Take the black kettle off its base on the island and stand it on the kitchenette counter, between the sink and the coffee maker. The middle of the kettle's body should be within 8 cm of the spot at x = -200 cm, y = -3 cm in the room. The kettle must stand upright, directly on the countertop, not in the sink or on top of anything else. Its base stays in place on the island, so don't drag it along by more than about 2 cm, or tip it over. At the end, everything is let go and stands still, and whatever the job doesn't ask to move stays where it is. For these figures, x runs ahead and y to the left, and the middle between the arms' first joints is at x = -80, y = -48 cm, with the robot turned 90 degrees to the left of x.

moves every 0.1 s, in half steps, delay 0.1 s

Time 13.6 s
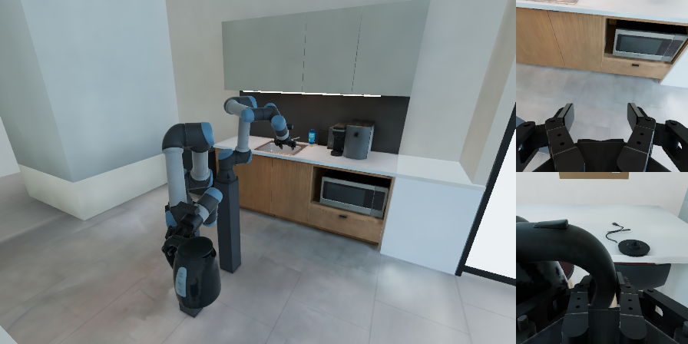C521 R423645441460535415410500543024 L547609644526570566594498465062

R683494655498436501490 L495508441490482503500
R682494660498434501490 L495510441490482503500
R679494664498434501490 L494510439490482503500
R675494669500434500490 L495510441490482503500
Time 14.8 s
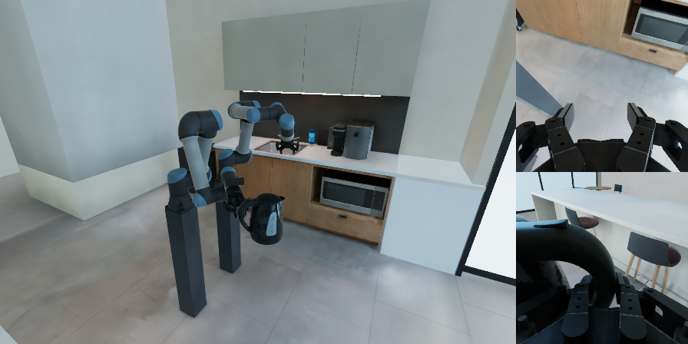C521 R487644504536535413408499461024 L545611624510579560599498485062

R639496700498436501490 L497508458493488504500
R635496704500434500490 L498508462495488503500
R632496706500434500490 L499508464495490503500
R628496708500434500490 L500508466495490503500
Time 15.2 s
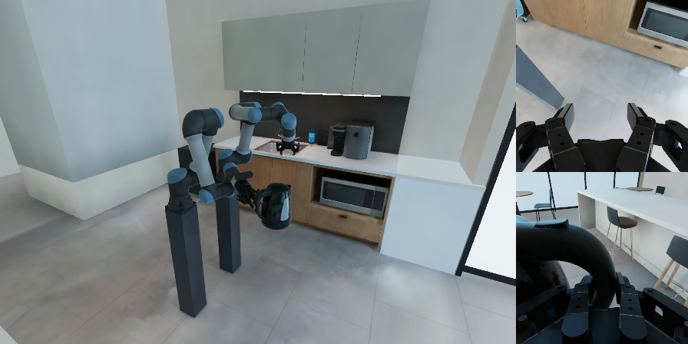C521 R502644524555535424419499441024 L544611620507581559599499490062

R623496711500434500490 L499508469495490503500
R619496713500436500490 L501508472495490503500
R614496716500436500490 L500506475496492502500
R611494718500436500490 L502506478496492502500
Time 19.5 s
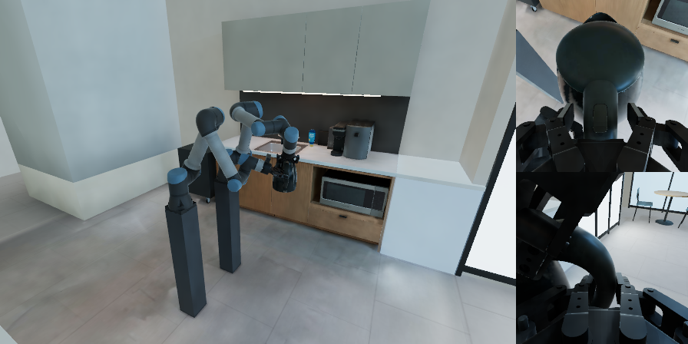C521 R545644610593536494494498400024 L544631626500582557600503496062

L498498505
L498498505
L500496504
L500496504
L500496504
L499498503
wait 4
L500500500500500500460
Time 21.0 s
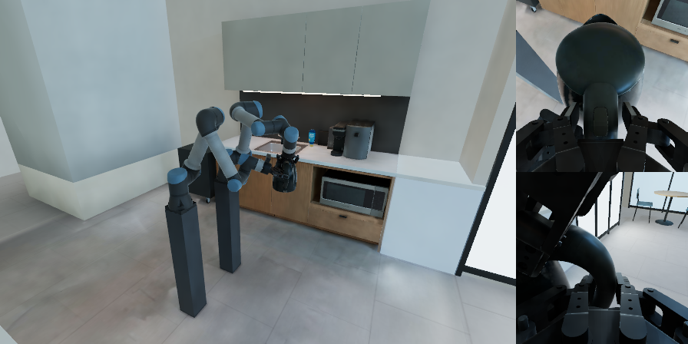C521 R545644610593536494494498400024 L544631626500582557600503495037

L500500500500500500463
L500500500500500500463
L500500500500500500463
R500500500500500500522
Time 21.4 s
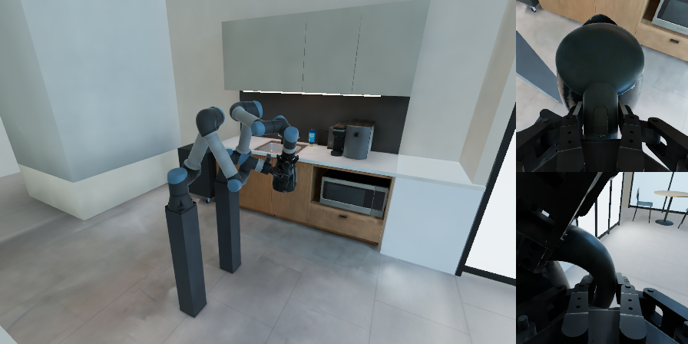C521 R545644610593536494494498400024 L544631626500582557600503495037

R498500501500500500522
R500500500500500500522
R500500500500500500522
R487496501500500500516
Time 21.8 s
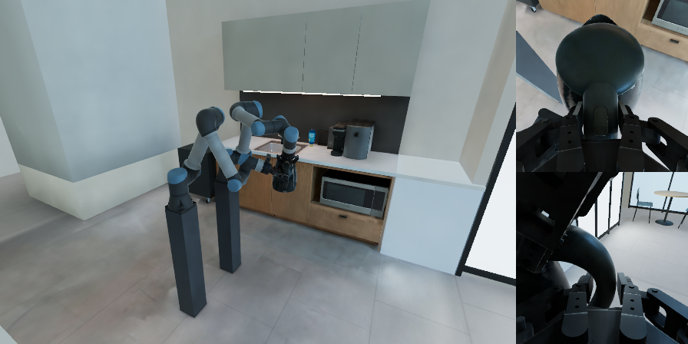C521 R545644610593536494494498400044 L544631626500582557600503495037

R473492501
R449484503
R430476506
R406468508
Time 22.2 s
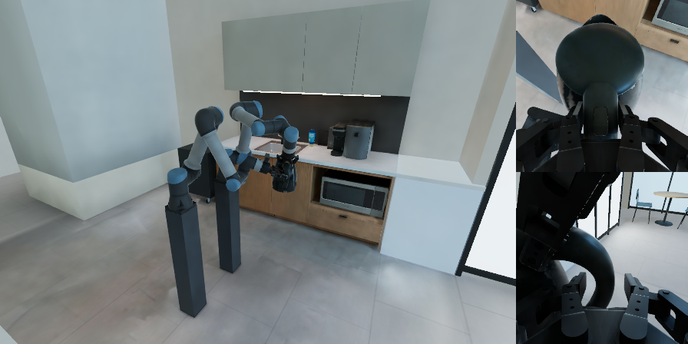C521 R541642610593536494494498400046 L544631626500582557600503495037

R391462510
R387460510
R388462509
R406468508
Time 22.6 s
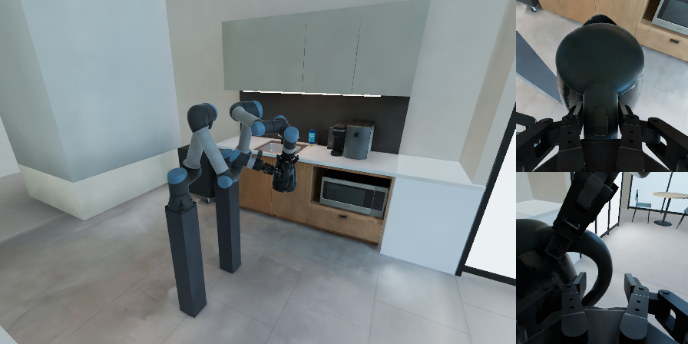C521 R529637611593535494494498400046 L544631626500582557600503495037

R421476507
R447486507
R466494505
R480500504
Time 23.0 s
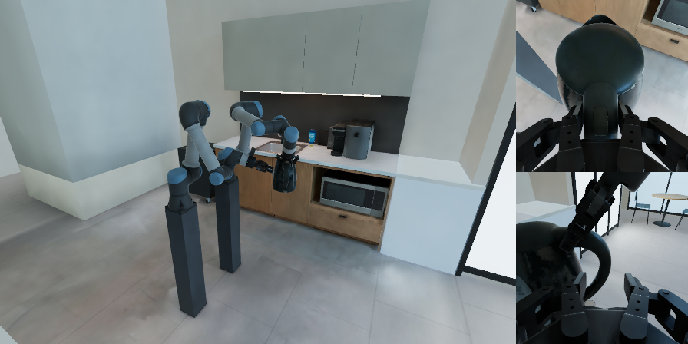C521 R521633612593535494494498400046 L544631626500582557600503495037

R488504502
R492504502
R496506502
R496506502
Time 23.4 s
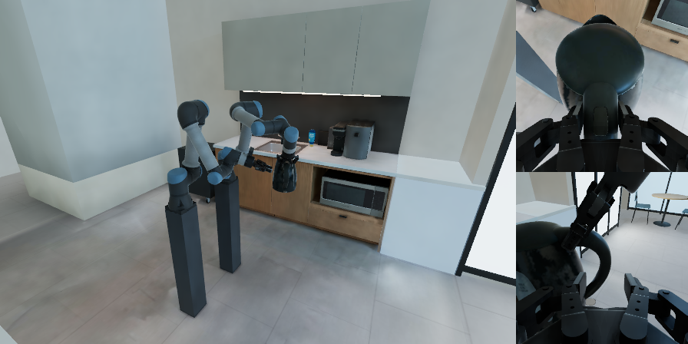C521 R520633612593535494494498400046 L544631626500582557600503495037

R496506502
R496506502
R496506502
R496506502
R496506502
R498506501
R498504501
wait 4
L505500513
L511500528500502500490
L524500555500506500490
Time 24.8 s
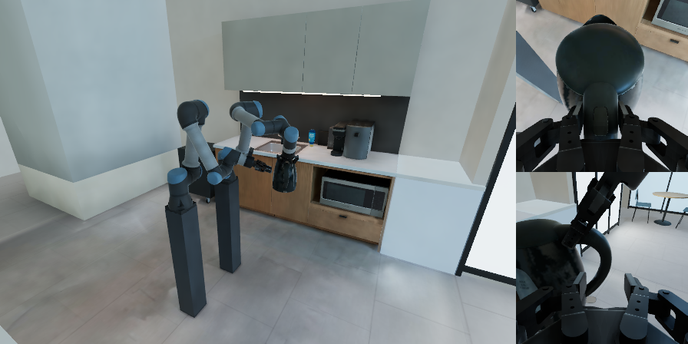C521 R519634612593536494494498400046 L544631627500582557600503495037

L533500580498508501490
L547500614498512501490
L556500638498516501490
L566502667497518499490
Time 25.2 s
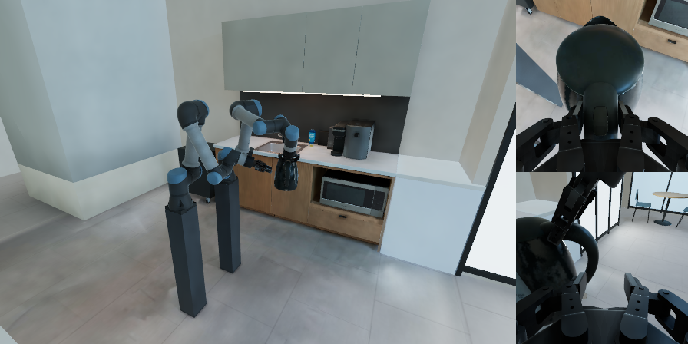C521 R519634612593536494494498400046 L549631637502583556600503491037

L574502688497520499490
L580502703497522499490
L582502711498524501490
L584502714498524501490
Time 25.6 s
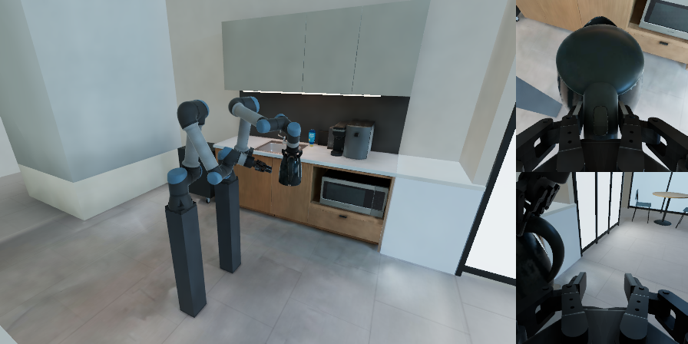C521 R519634612593536494494498400046 L558631659507583555598503483037

L583502717496524502490
L583502717496524502490
L584500719496524500490
L584500719497524499490
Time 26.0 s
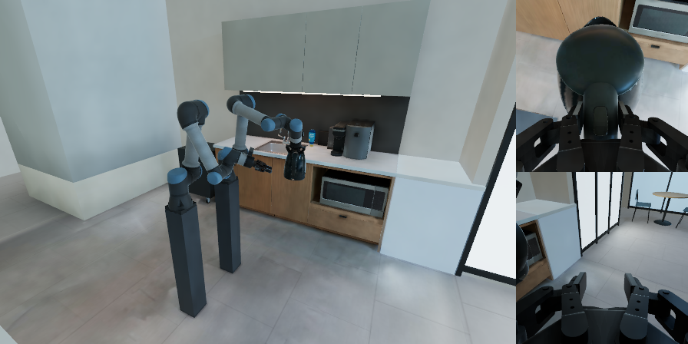C521 R519634612593536494494498400046 L569631684512584552596503473037

L584500719497524499490
L584502719498522501490
L583502717498522501490
L583502717498522501490
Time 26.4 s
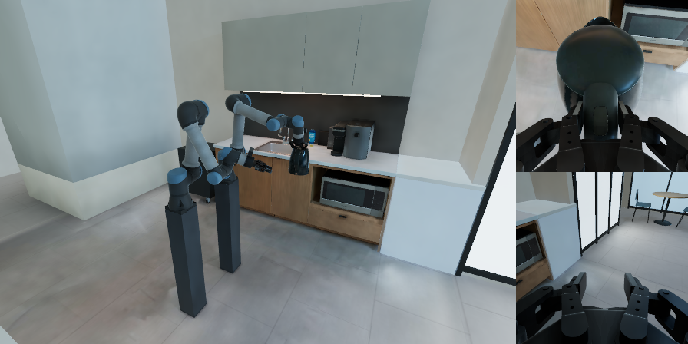C521 R519634612593536494494498400046 L579631710517585549593503463037

L583502717498522501490
L583506717498522501490
L584508719498522501490
L584510719498522501490
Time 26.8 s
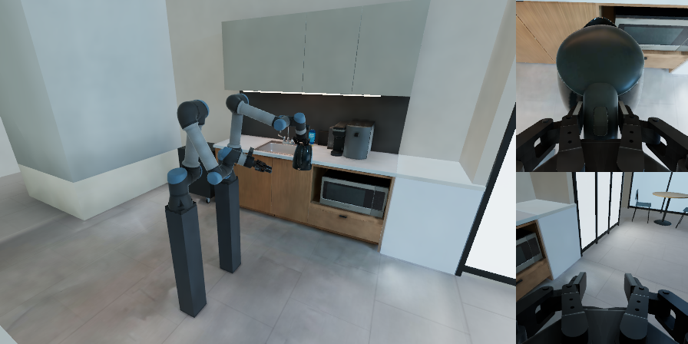C521 R519634612593536494494498400046 L589631736521586546589503455037

L586510718498520501490
L585510716497520499490
L585512716497520499490
L585512716497520499490
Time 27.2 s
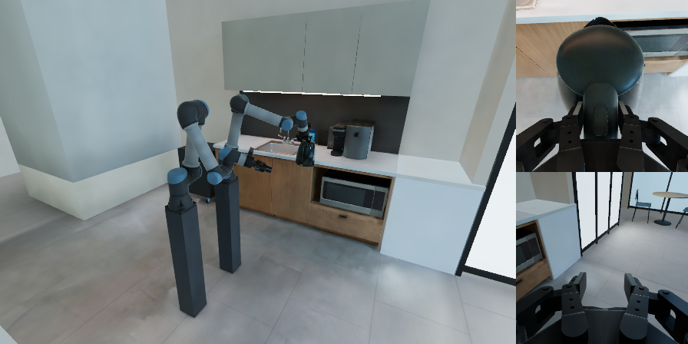C521 R519634612593536494494498400046 L600632761525587543585502447037

L586514718498518501490
L586514718500518500490
L586516718500518500490
L586518718500516500490
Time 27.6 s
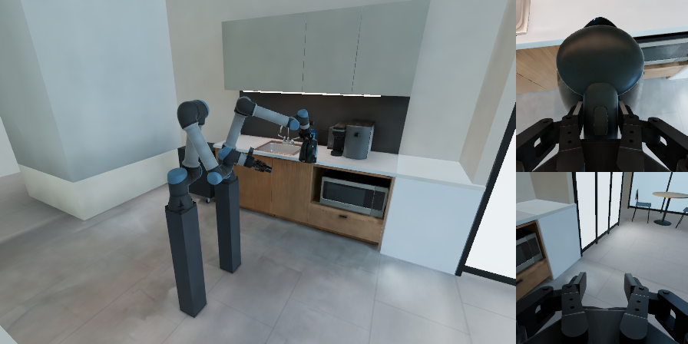C521 R519634612593536494494498400046 L610633787528587541581502441037

L585518716499516498490
L585520716499516498490
L583520717499516498490
L583522717500516500490
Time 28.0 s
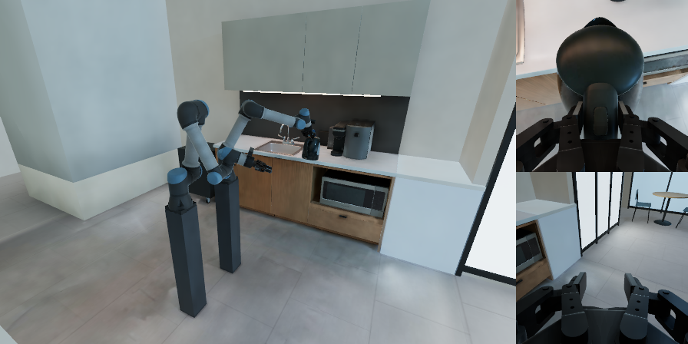C521 R519634612593536494494498400046 L620635813530587538576502435037

L582524715500514500490
L576524705500514500490
L572524693500512500490
L561522669500510500490
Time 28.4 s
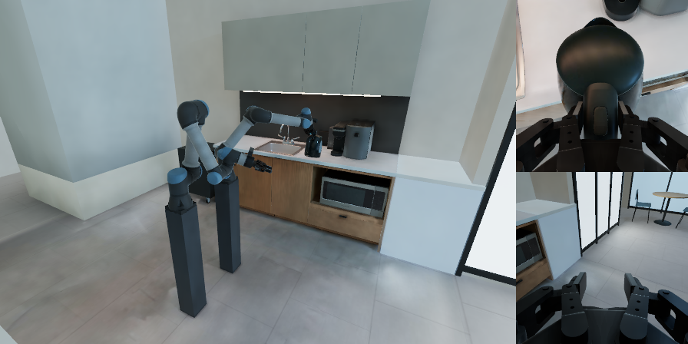C521 R519634612593536494494498400046 L630637838533587536572502431037

L555520650500508500490
L542518618500506500490
L533516594
L520514562
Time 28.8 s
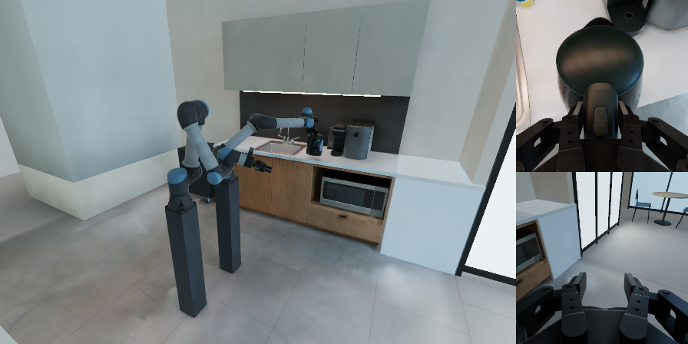C521 R519634612593536494494498400046 L637639855534587535570502429037

L512510539
L507508521
L504506511
L503506505
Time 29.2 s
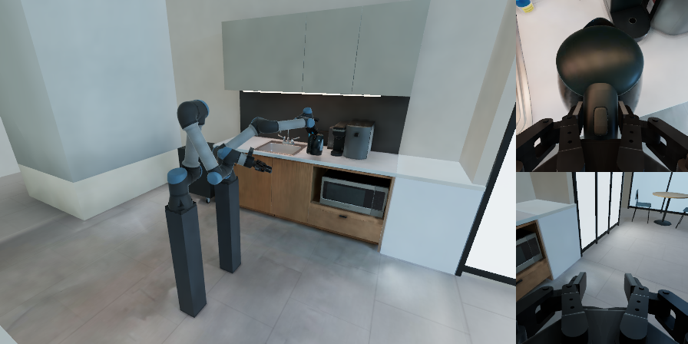C521 R519634612593536494494498400046 L638639859534587535570502428037

L502506504
L501506502
L501506502
L501504502
L501504502
L501504502
L501504502
L501506502
L501506502
L501504502
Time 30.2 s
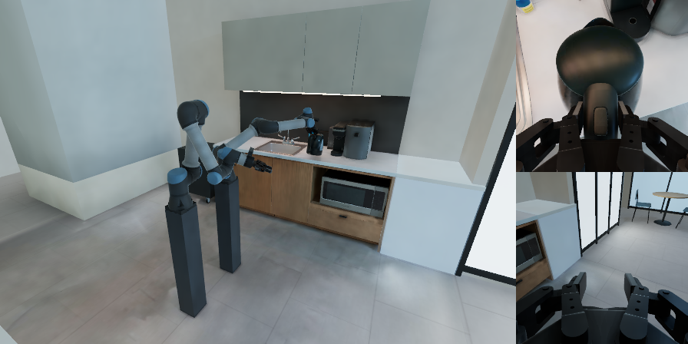C521 R519634612593536494494498400046 L638640860534587535570502428037

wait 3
L501514502
L500526500501502497490
L500542500502500495490
L500554500503500494490
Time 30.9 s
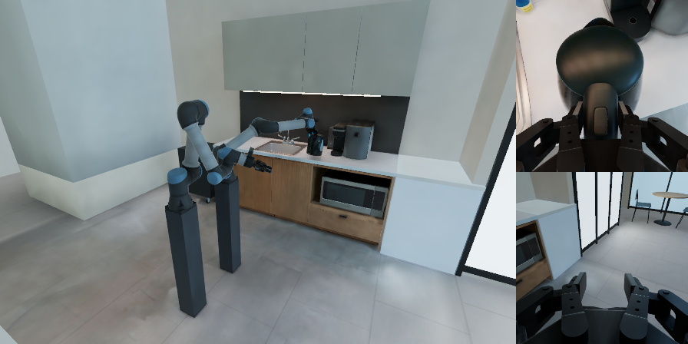C521 R519634612593536494494498400046 L638642860534587535569502428037

L500548500503500494490
L499540498
L497530499
L497524499
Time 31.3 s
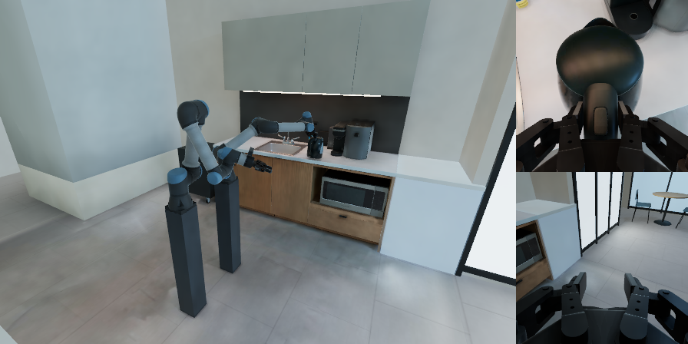C521 R519634612593536494494498400046 L639649860536586536569501428037

L497516499
L497512499
L496510497
L496506497
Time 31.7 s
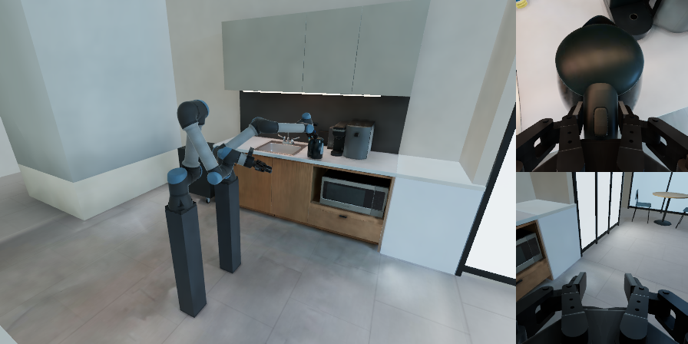C521 R519634612593536494494498400046 L639650860538585536569500428037

L496506497
L496506497
L496504497
L496504497
L496504497
L496504497
L497504499
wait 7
L499502498501500502525
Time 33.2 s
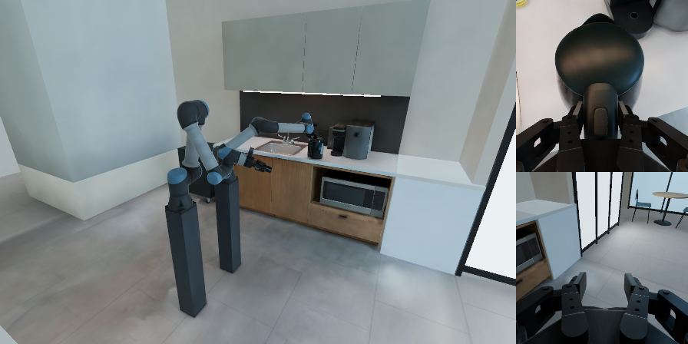C521 R519634612593536494494498400046 L639651860537585536569500428037

L499500498501500502525
L499500498500500500525
L499500498500500500525
L501500497500500500524
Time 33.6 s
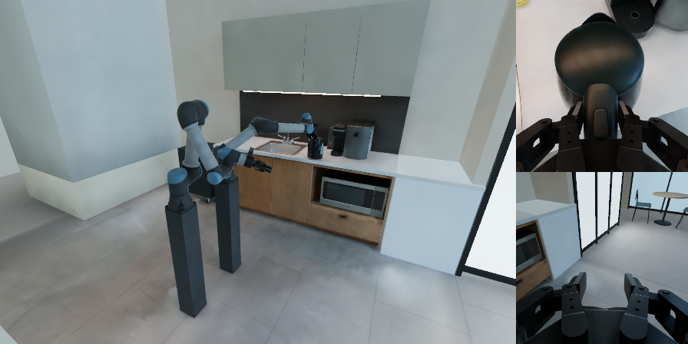C521 R519634612593536494494498400046 L638651860537586536570501428053

L501496497500500500508
L496484493
L493472488
L484450479
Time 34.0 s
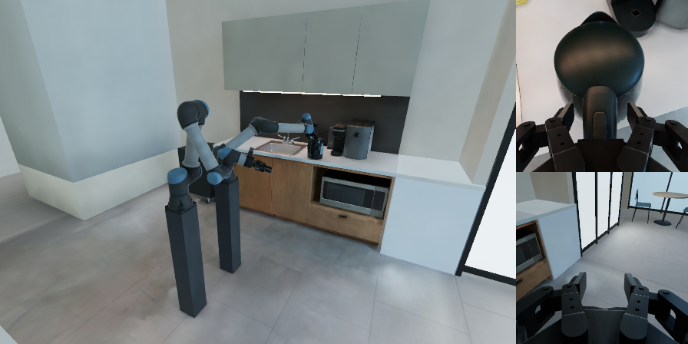C521 R519634612593536494494498400046 L638651860536586536570501428062

L477430471
L469410460
L462394452
L460392451
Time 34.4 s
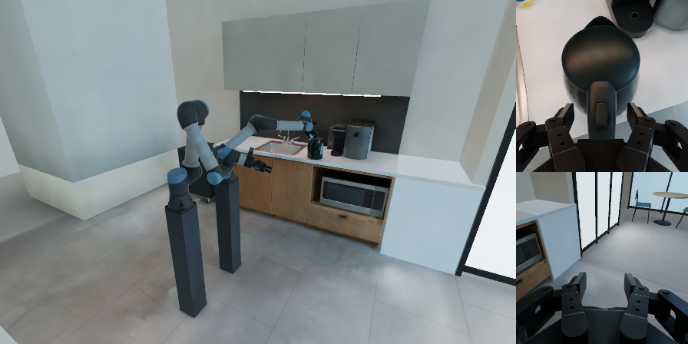C521 R519634612593536494494498400046 L634643857536586537570501428062

L462394452
L468410458
L474424464
L484446475
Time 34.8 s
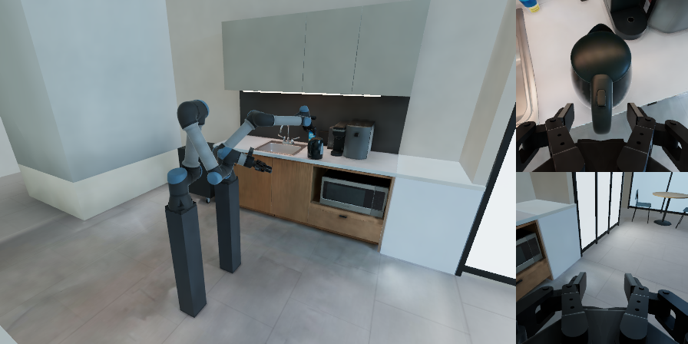C521 R519634612593536494494498400046 L629632852536586537570501428062

L492464482
L498478488
L501486490
L502490492
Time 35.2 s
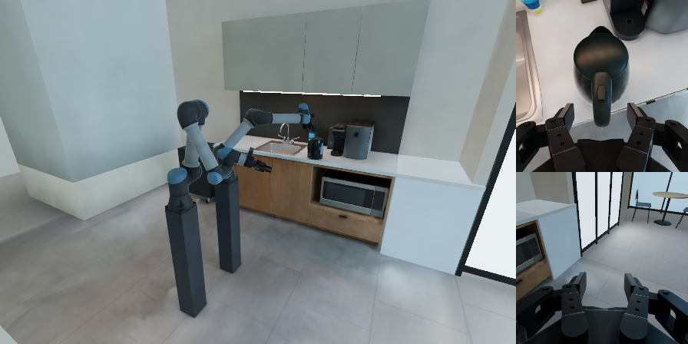C521 R519634612593536494494498400046 L628628851536586537570501428062

L503492494
L503492494
L506494494
L506494494
L506494494
L506494494
L506494494
L504494495
L504494495
L504494498
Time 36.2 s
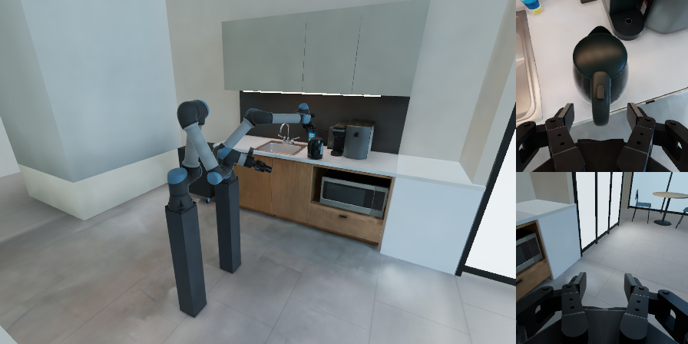C521 R519634612593536494494498400046 L628628850536586536570501428062

L502494499
L502494499
L500494500
L500494500
L500494500
L500494500
L500496500
L500496500
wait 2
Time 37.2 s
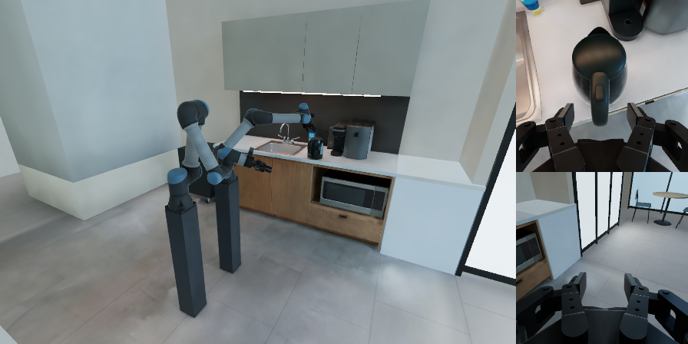C521 R519634612593536494494498400046 L628627850536586537570501428062

hold
hold
hold
hold
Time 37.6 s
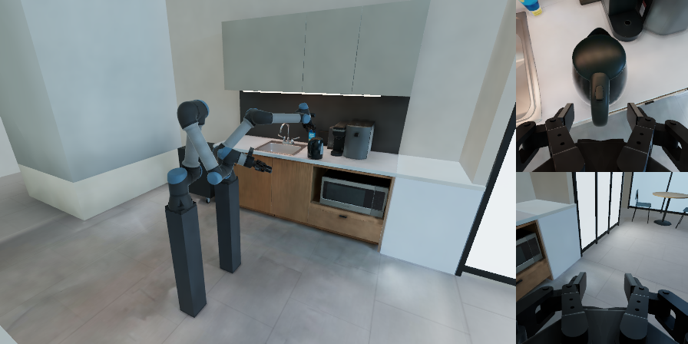C521 R519634612593536494494498400046 L628627850537586537570501428062

hold
hold
hold
hold
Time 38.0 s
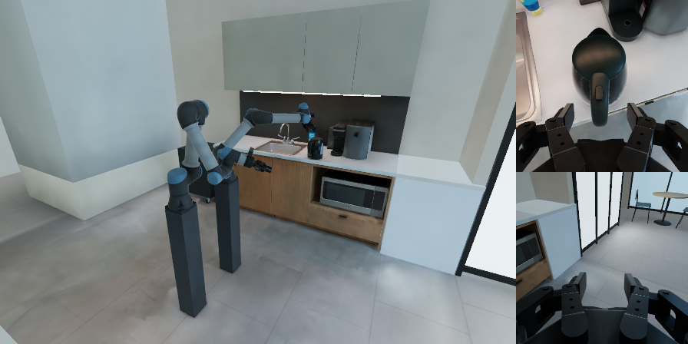C521 R519634612593536494494498400046 L628627850537586537570501428062

hold
hold
hold
hold
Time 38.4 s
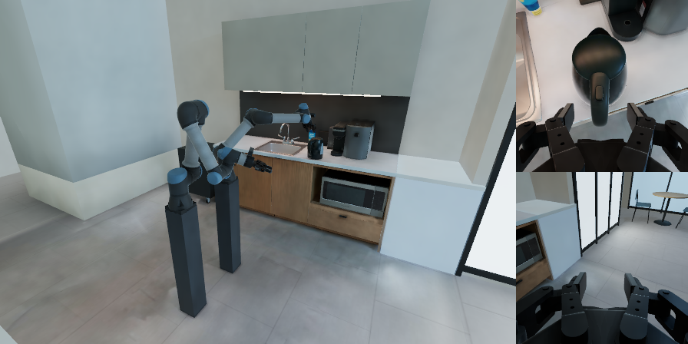C521 R519634612593536494494498400046 L628627850537586537570501428062

done
